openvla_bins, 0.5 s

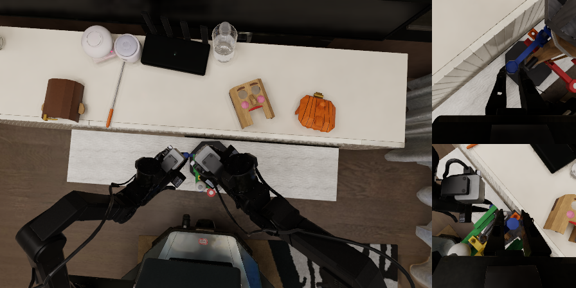R -23 24 672, -55 -50 67, 70 -72 4, 21. L -100 42 825, 51 -47 72, 72 70 -5, 18. Camera 870, -1 -5 -100

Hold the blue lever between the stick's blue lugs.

145 145 110 125 131 128 56 128 128 128 128 128 127 0
